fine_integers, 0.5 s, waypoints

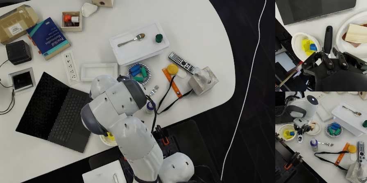R 371 67 32, -28 25 -93, 65 -66 -37, 42. Camera 97 49 1443, 26 -9 -96, -35 -94 -1
37067,6720,3160,-25784,-10615,2393,4232

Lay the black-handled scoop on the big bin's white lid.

37278,7087,2487,-25578,-10786,2098,4231
